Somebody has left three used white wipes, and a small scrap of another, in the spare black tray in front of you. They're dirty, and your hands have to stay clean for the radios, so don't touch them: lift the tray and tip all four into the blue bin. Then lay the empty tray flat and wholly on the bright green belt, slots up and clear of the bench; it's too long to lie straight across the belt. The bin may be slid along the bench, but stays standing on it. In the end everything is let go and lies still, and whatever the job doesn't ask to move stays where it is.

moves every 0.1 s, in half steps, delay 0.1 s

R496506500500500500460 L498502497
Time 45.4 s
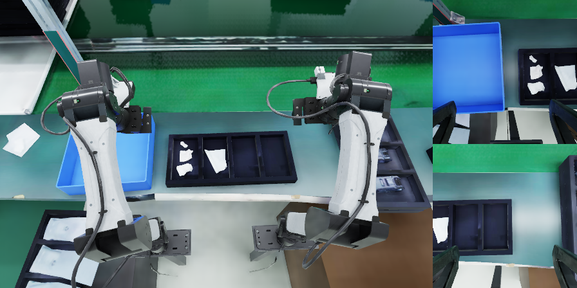C560 R566639355499587550600499505098 L440640347498588548600501504098

R493514500500500500460 L499502494
R478538499503500501477 L496508482506500501500
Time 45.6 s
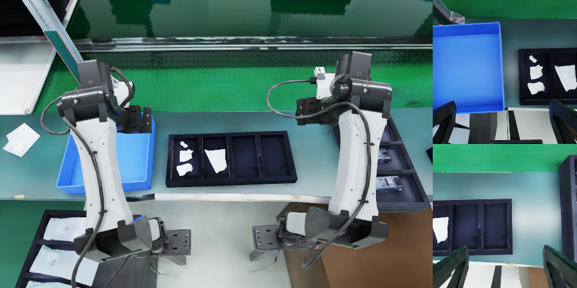C560 R566640355498587549600499505068 L440640347498588548600501504098

R463554497507500500495 L494512468510500501500
R466542491507502500500 L494506468511498503500
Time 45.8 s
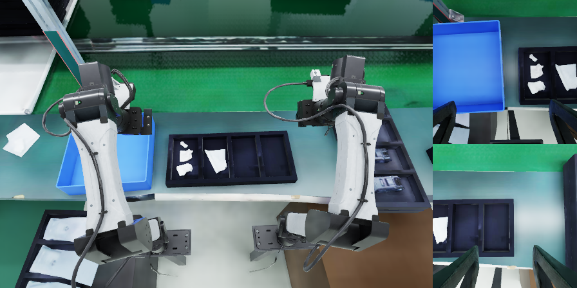C560 R564644356497587550600499507056 L440642346498588548600501504098

R469546488506506501500 L493500466513500502500
R469554496507506500500 L492506468513500502500
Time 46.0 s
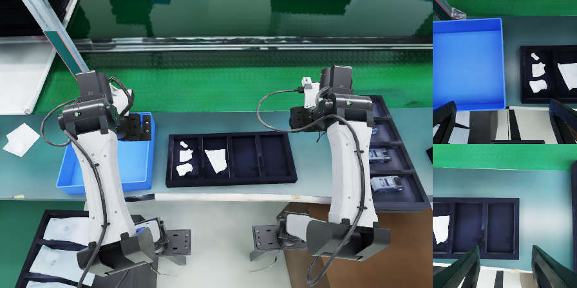C560 R561648356496586551600499508055 L440643343496586550600501505098

R467562492506506501500 L491510466513500502500
R469566491506508501500 L494508464514500500500
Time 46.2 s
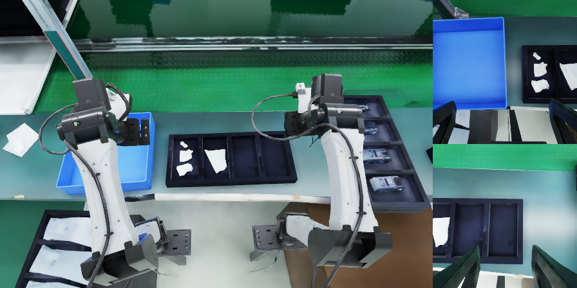C560 R558654356496585553600499509055 L438644340495585552600502506098

R470568493507508500500 L493508462514502500500
R472564494507508500500 L495510465513502502500
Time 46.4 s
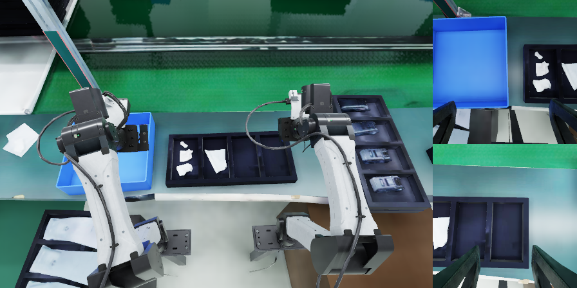C560 R554660355496584554600499509055 L437645337494583555600502507098

R475566494507508500500 L496510467513504502500
R475568494508508502500 L496510467514504500500
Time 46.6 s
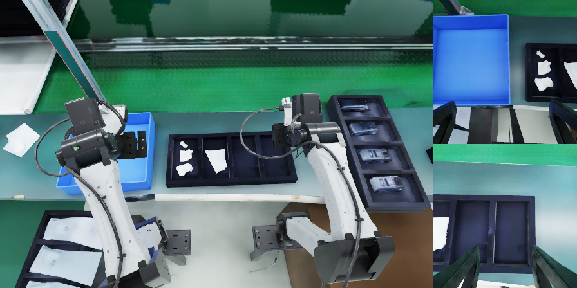C560 R552666355496583556600499509055 L437646334493582557600502508098

R477566493507508500500 L495508470514504500500
R480570494507508500500 L498508471515506502500
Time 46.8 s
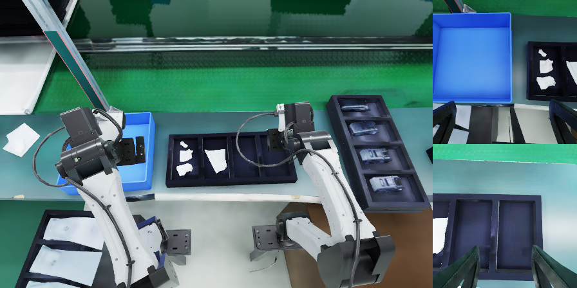C560 R549672355496582557600499509055 L435648331492580559599502510098

R482572497508508502500 L498510471515506502500
R485570495508508502500 L499510472515506502500
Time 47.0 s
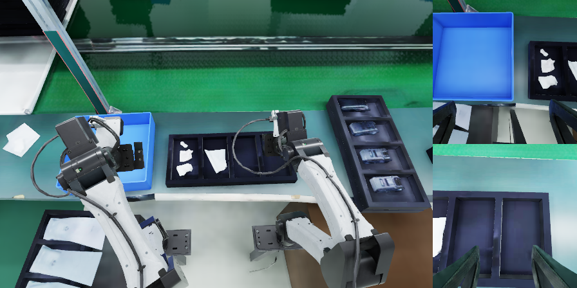C560 R547678355495580559600499509055 L434649328491579561599502511098

R489570493507508500500 L500508474515508502500
R490564495508508502500 L501506476515508502500
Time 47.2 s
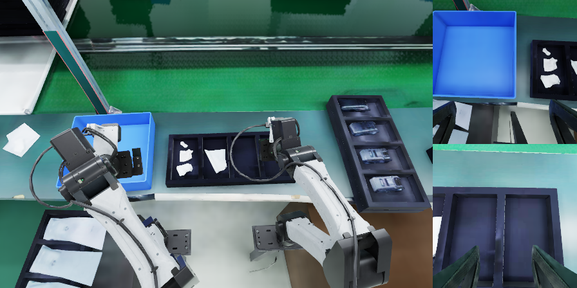C560 R545685355495579561600499509055 L433650325490577564599503513098

R492558495507506500500 L505506478513510502500
R497544495507506500500 L509504485513512502500
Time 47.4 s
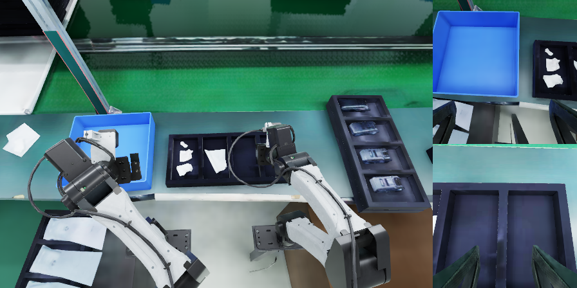C560 R544691355495578563600500508055 L432651322488575566599503514098

R498536497504506500500 L508502490511512503500
R501532497504506500500 L507502493511510503500
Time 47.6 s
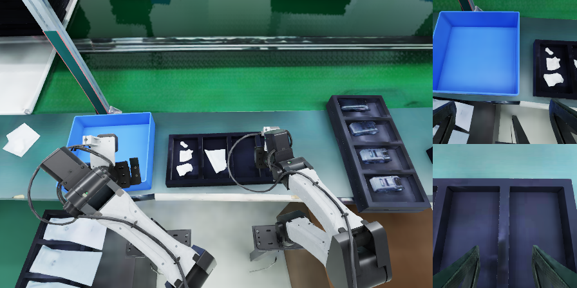C560 R543694354495577564600500508055 L432651320488573567599503514098

R500530500504504500500 L507500493511510503500
R501528497 L508500495508508502500
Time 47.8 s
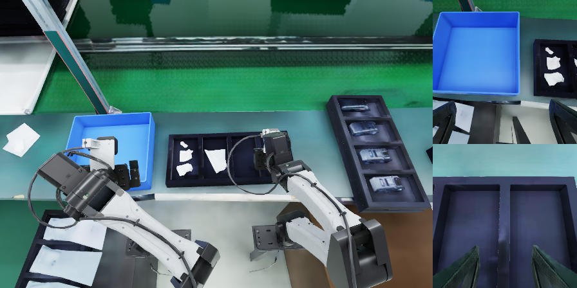C560 R543696355495576565600500507055 L432652319489572568599503513098

R501524497 L508498497508508502500
R499520498 L508498497508506502500
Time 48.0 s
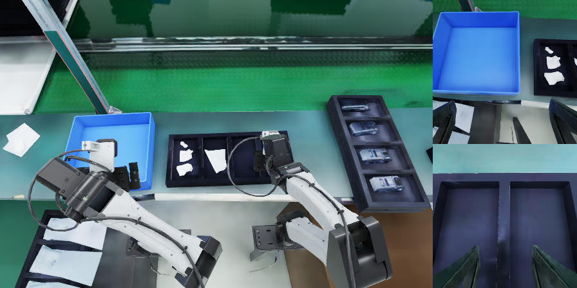C560 R543699354496575565600499507055 L432652318489572569599504512098

R499516498503504501500 L506498499508506502500
R501518497 L506498499507506500500
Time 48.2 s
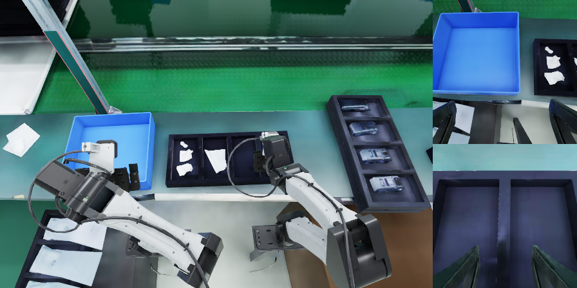C560 R543700354496575566600499507055 L432652318489571569599504512098

R501518497 L506500499507504500500
R501512497 L507498500507504500500
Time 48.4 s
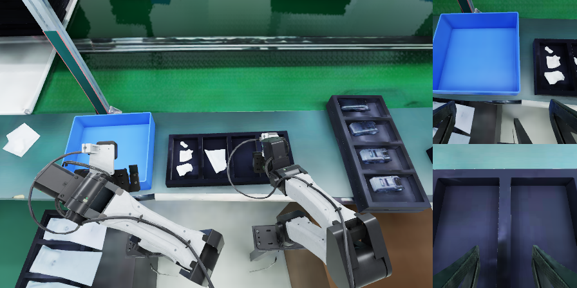C560 R543701354496575566600500507055 L432652317489571570599504512098

R502508499 L506498501507504500500
L507496503506504501500
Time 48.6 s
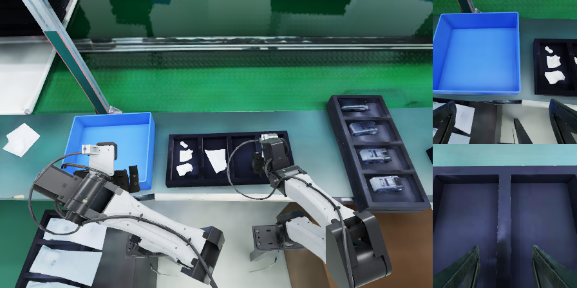C560 R543702354496575566600500507055 L432653317489570570599504511098

L507496503504504500500
L507498503
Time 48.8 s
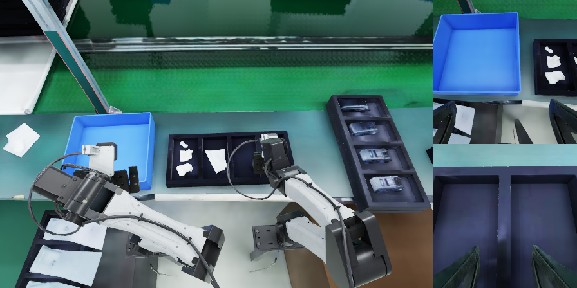C560 R543702354496575566600500507055 L432653317489570570599505511098

L507498503
L507496503
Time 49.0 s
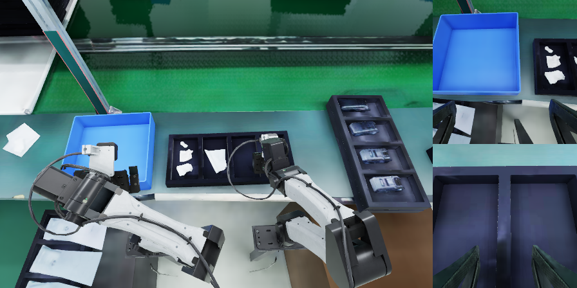C560 R543702354496575566600500507055 L432653317489570570599505511098

L507496503
L505496504
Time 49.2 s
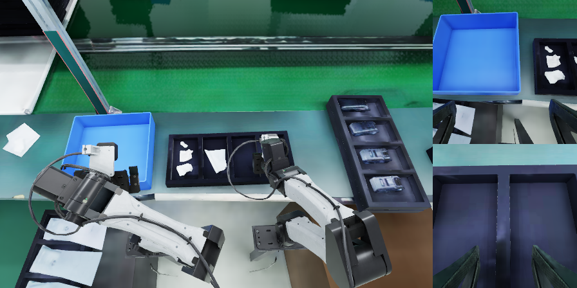C560 R543702354496575566600500506055 L432653317489570570599505511098

L505496504
L505496504
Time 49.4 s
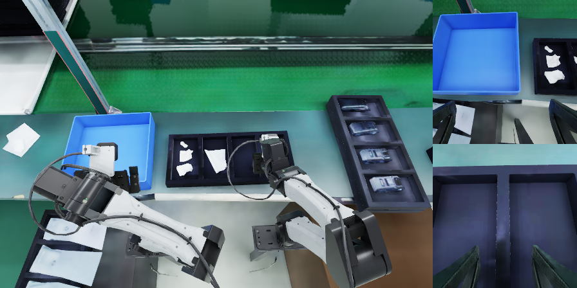C560 R543702354497575566600500506055 L432653317489570570599505511098

L505496504
L505496504
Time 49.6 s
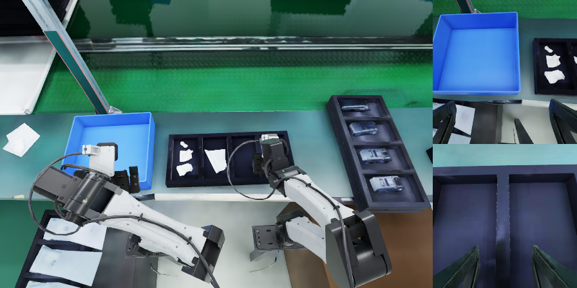C560 R543702354497575566600500505055 L432653317489570570599504510098

L505498504
L504498502
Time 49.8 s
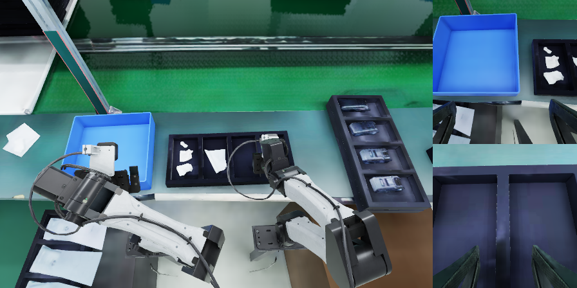C560 R543702354497575566600500505055 L432652317490570571599504510098

hold
hold
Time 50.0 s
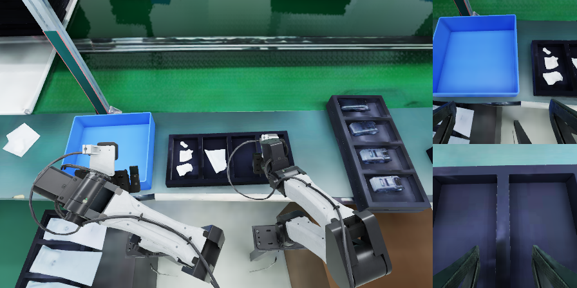C560 R543702354497575566600500505055 L433652317490569572599504510098

R497516499
R497530499
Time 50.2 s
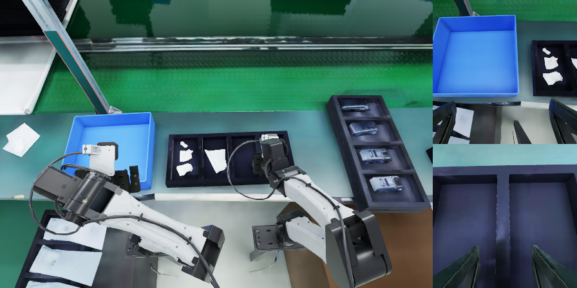C560 R543703355497574567600500506055 L433652317491569572599504510098

R501540497
R504528495
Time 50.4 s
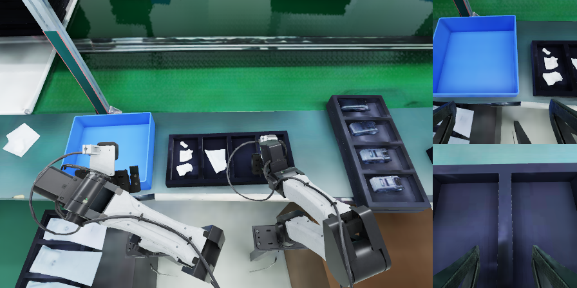C560 R543705355496574567600500506055 L433652317490569572599504509098

R502520496
R502516499
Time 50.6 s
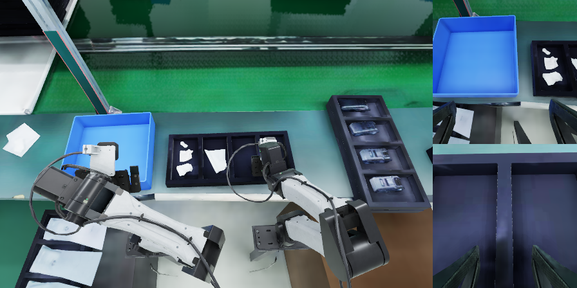C560 R543708354496575567600500506055 L433652317490569572599504509098

R502520499
R503520498
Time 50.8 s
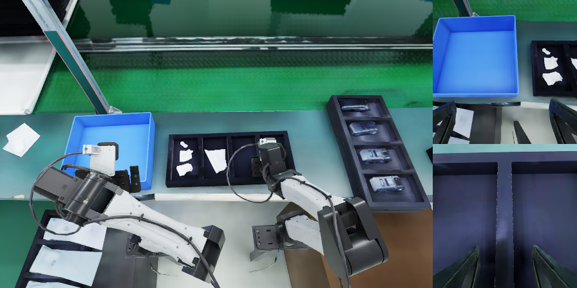C560 R543709354496574567600500506055 L433652317490569572599504509098

R502512499
R502512499
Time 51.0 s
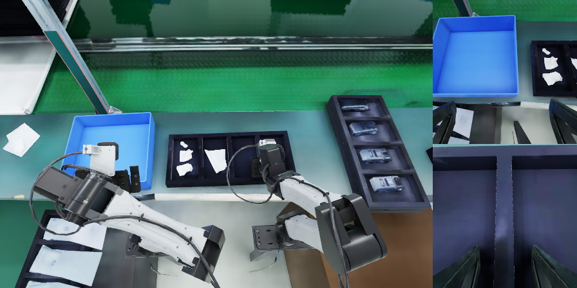C560 R543711354496575567600500506055 L433652317490569572599504509098

R503514501
R502516499
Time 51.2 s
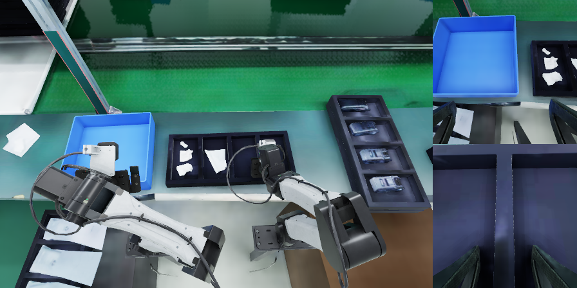C560 R543711354496574567600500506055 L433652317491569572599504509098

R502514496
R503514493
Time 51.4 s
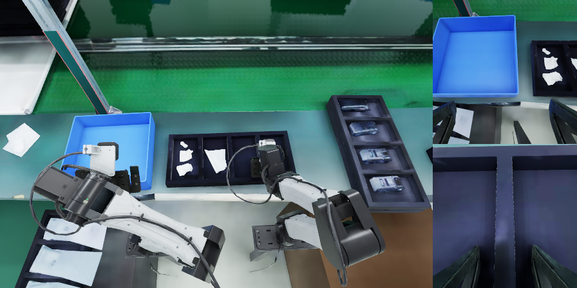C560 R543711355496573568600500506055 L433652317491569572599504509098

R502512492
R503512493
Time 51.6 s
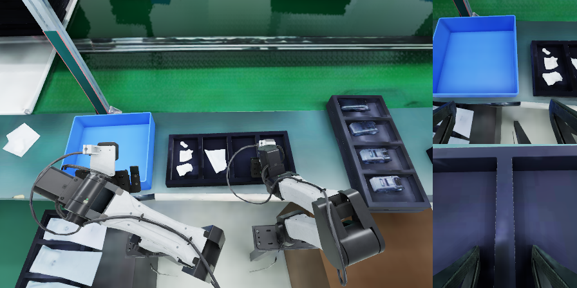C560 R543711355496573568600500506055 L433652317490569572599504509098

R503512493
R502512492
R503510493
R503512493
R502512492496500500460
R503512493497500499460
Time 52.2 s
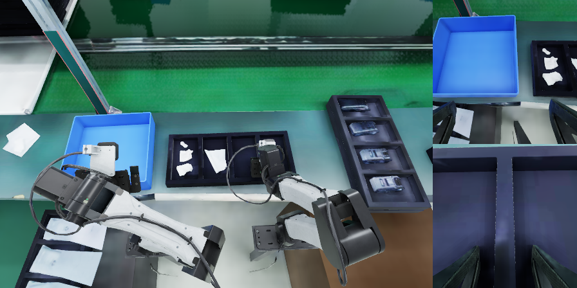C560 R543711355496573568600500506044 L433652317490569572599504510098

R505514490494500499467
R504514488494500499484
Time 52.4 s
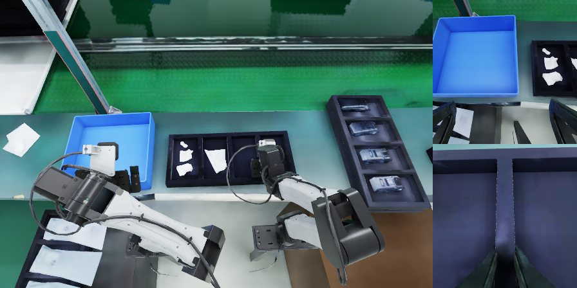C560 R543711356496572569600500505016 L433652317490569572599504510098

R504514491494500499485
R504514491494500499485
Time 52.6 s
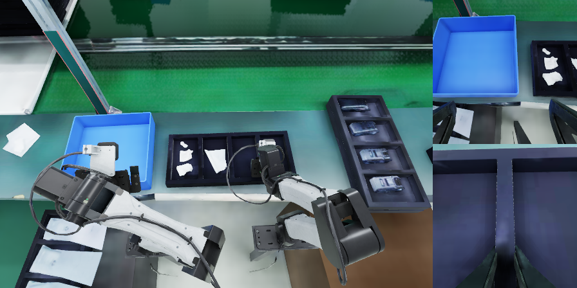C560 R543711356496572569600500505016 L433652317490569572599504510098

R505514490493500497490
R504508488493500497490
R505502490493500497490
R504482491494500499490
R502460496
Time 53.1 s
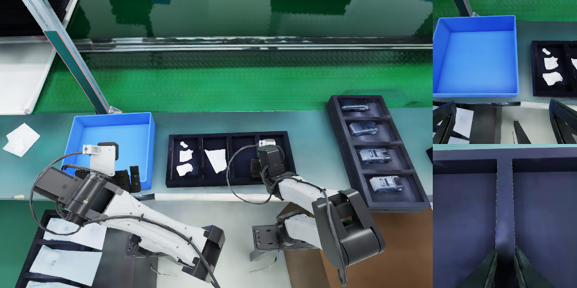C560 R543711355497573568600500505016 L433652317490569572599504510098

R497422511500496504490
R493392530508492509490
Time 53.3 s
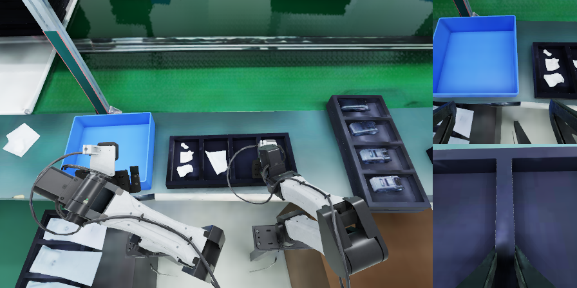C560 R544710353498576565600499504016 L433652317490569572599504510098

R473362552516488514490
R453342569524484520490
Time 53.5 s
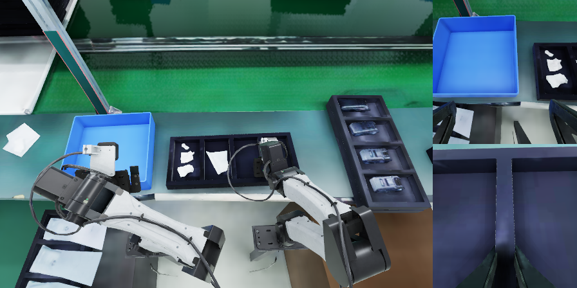C560 R544705353498578563600498505016 L433652317490569572599504510098

R456374558522486520490
R439386550522484517490
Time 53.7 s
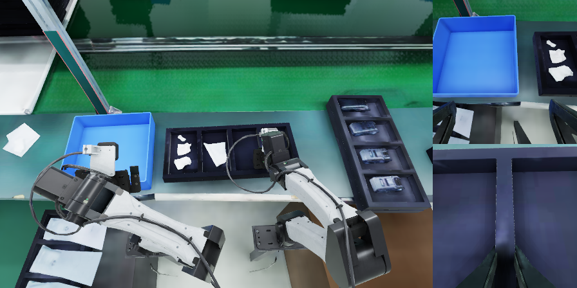C560 R541695358494575566600501507016 L433652317490569572599504510098

R420396545520482513490
R409400547521482511490
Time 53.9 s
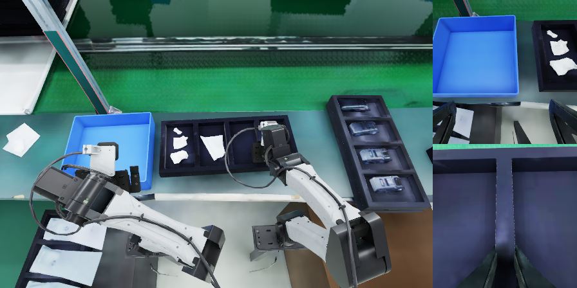C560 R538689360491573568599503511016 L433652317490569572599504510098

R419410543521490511490
R439428535517496508490
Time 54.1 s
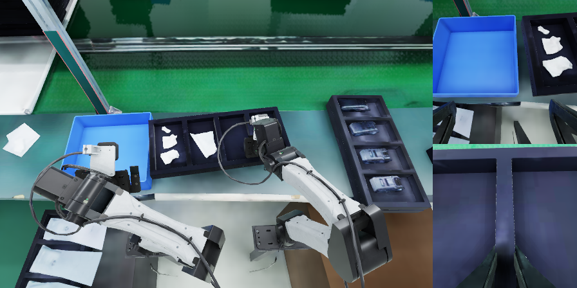C560 R530684363485570570598503518016 L433652317490569572599504510098

R453434534517500508490
R469438529515502509490
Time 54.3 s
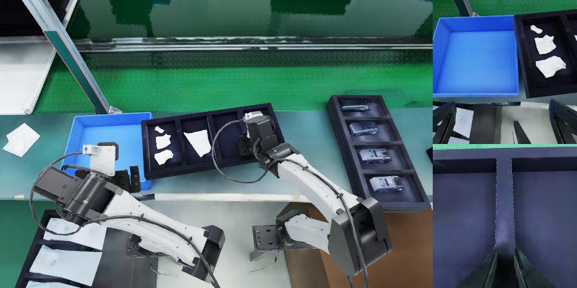C560 R525682364483569570598502521016 L433652317490569572599504510098

R472440527515502509490
R471442525515502509490
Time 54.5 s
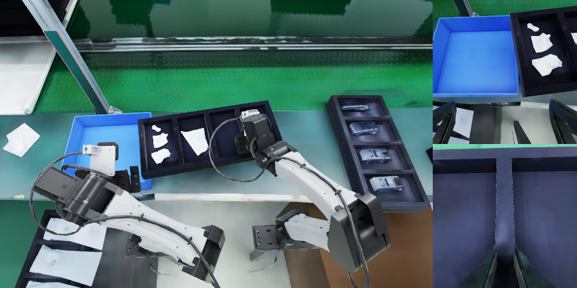C560 R523681365483568571598502521016 L433652317490569572599504510098

R469444526515500509490
R471444525514500510490
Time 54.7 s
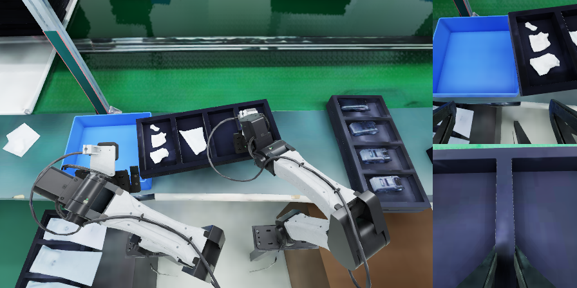C560 R522680366483568572598501522016 L433652317490569572599504510098

R473444524514502510490
R473444524514502510490
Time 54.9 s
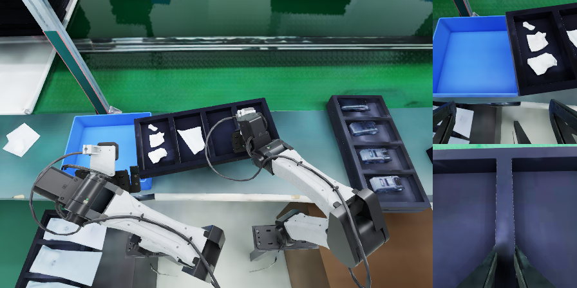C560 R520680366483567572597500523016 L433652317490569572599504510098

R478446521514502510490
R480446522514502510490
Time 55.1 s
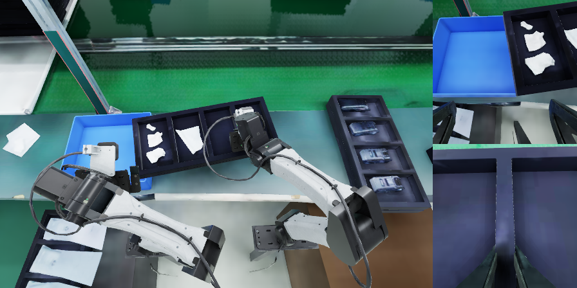C560 R519679367483567573597500523016 L433652317490569572599504510098

R480446522514502510490
R480446522512502511490
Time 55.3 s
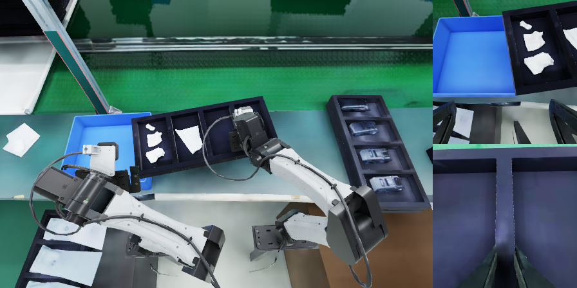C560 R518679367483566573597500523016 L433652317490569572599504510098

R484450519512502511490
R487450517510502513490
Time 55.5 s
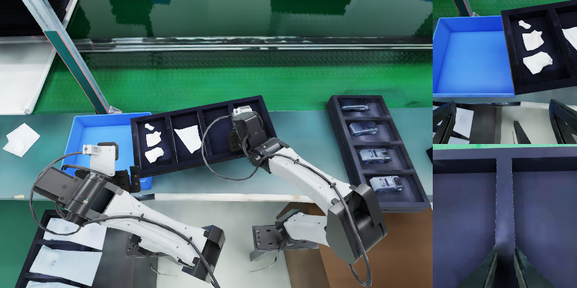C560 R518678367483566573597499523016 L433652317490569572599504510098

R487452517510502513490
R487452517510502513490
R487452517510502513490
R487452517510502513490
R487452517510502513490
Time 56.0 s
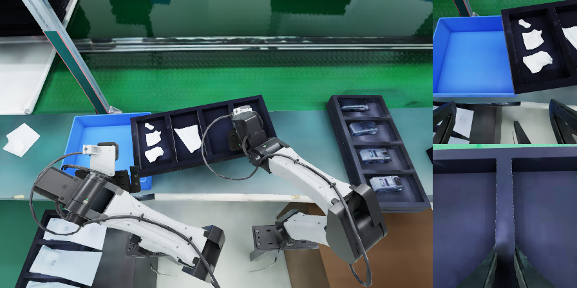C560 R518678368483565574597500523016 L433652317490569572599504510098

R490460514509500511490
R494476506504500507490
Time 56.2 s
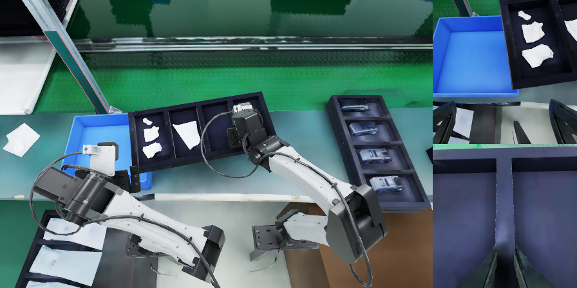C560 R517674369482563576597502522016 L433652317490569572599504510098

R498490501
R499492498
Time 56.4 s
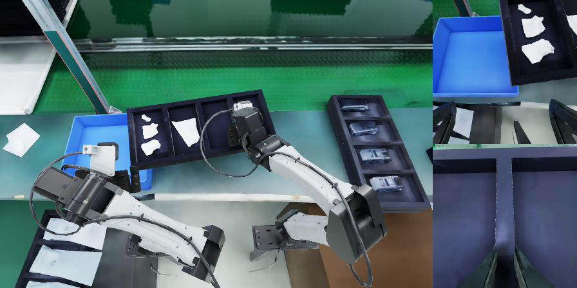C560 R516673370481562576598502522016 L433652317490569572599504510098

R499492498
R499492498
R499492498
R499492498
R499492498
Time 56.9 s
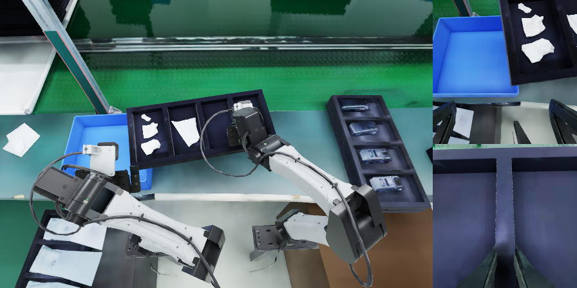C560 R516673370481562576598503522016 L433652317490569572599504510098

R500494500
R500494500
